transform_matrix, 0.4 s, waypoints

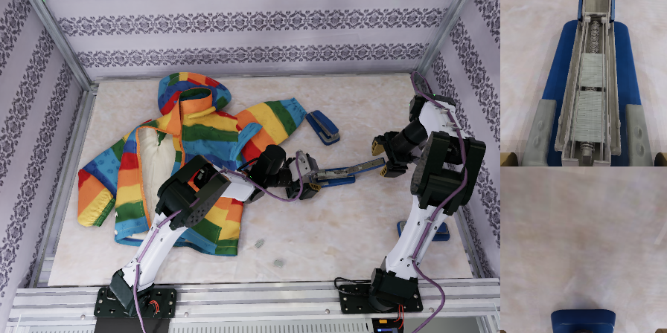R 362 -361 54, -5 36 -93, -99 -13 1, 61. L 340 -176 11, 16 -91 -38, -98 -18 1, 59. Camera -150 8 953, 49 1 -87, -2 -100 -1
right matrix: 0.118 -0.992 -0.054 0.362 -0.925 -0.129 0.358 -0.361 -0.362 0.007 -0.932 0.054; gripper: 0.061
left matrix: 0.073 -0.984 0.163 0.340 -0.373 -0.178 -0.910 -0.176 0.925 0.005 -0.380 0.011; gripper: 0.059

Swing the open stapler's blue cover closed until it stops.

right matrix: 0.118 -0.992 -0.055 0.363 -0.925 -0.130 0.356 -0.361 -0.361 0.009 -0.933 0.058; gripper: 0.022
left matrix: 0.078 -0.984 0.161 0.339 -0.383 -0.179 -0.906 -0.176 0.920 0.009 -0.391 0.009; gripper: 0.045
